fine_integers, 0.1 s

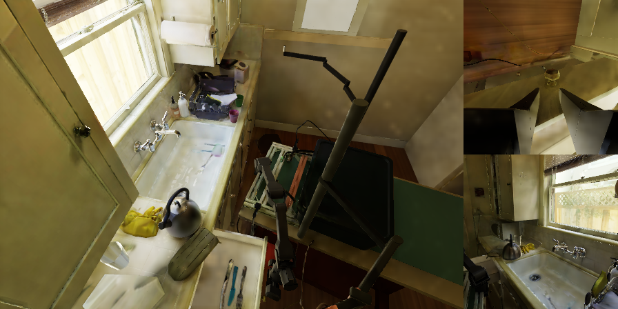R -245 536 75, 13 46 -88, -16 88 44, 26. Camera -196 826 1250, 29 -61 -73, -90 -43 0
-24505,53599,7461,-1919,28889,6931,2576

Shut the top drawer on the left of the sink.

-24580,53729,7049,-2391,28564,7000,2708
